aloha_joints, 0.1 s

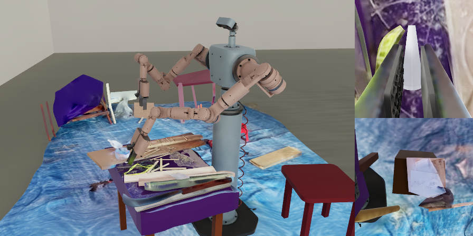R joints -52 64 90 -104 32 138 8, 435 -421 186, 5 0 -100, 1 -100 0, 82. L joints -131 -111 147 -40 -5 61 -62, 641 64 29, 45 -10 -89, 3 -99 13, 10. Camera 942 1679 882, -32 -88 -34, -94 34 0
[-2.294, -1.938, 2.560, -0.705, -0.082, 1.064, -1.081, 0.13, -0.914, 1.121, 1.579, -1.815, 0.552, 2.400, 0.142, 1.00]

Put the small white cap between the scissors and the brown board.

[-2.294, -1.945, 2.559, -0.679, -0.083, 1.047, -1.077, 0.00, -0.914, 1.121, 1.579, -1.815, 0.552, 2.400, 0.142, 1.00]
